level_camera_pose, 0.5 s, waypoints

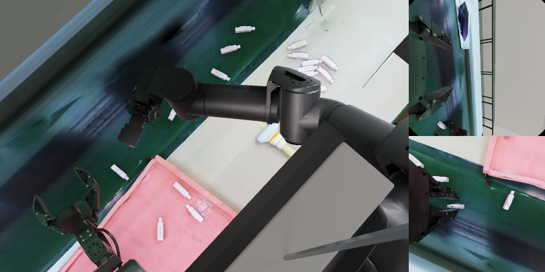R -177 1319 429, -19 98 8, -91 -20 37, 33. L -368 1226 232, -58 27 77, 80 -1 60, 108. Camera 1331, 0 96 27, 100 0 0
R456830357481598508409480537033 L408807308442527577580499560108

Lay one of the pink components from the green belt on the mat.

R455830357481598508409480537000
